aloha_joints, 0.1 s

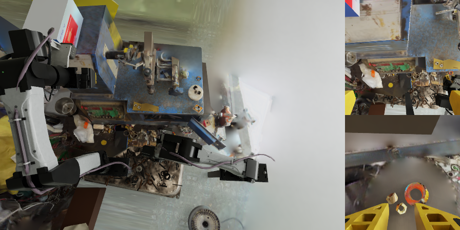R joints 78 166 89 -16 50 87, 197 38 35, 73 -18 -66, -17 -98 9, 24. L joints 12 76 98 -85 8 11, 272 347 573, 48 -3 -88, -2 -100 2, 94. Camera -39 12 1132, 32 1 -95, 4 -100 1
[0.213, 1.335, 1.715, -1.475, 0.132, 0.200, 1.00, 1.369, 2.900, 1.549, -0.274, 0.865, 1.520, 0.25]

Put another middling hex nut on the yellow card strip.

[0.213, 1.335, 1.715, -1.475, 0.132, 0.200, 1.00, 1.369, 2.914, 1.560, -0.270, 0.862, 1.517, 0.27]
